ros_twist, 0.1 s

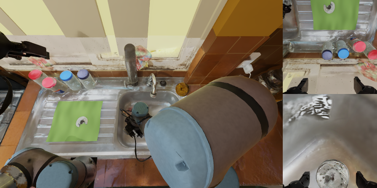R 223 45 -103, -15 15 -98, 70 71 0, 88. L 380 355 432, 50 -1 -87, 0 100 -1, 88. Camera 75 3 754, 44 -2 -90, -1 -100 1

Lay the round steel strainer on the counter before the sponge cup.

right_twist: {linear: {x: 0.002, y: -0.002, z: -0.027}, angular: {x: 0.00, y: 0.00, z: 0.00}}
right_gripper: {position: 0.088}
left_twist: {linear: {x: 0.000, y: 0.000, z: 0.000}, angular: {x: 0.00, y: 0.00, z: 0.00}}
left_gripper: {position: 0.088}
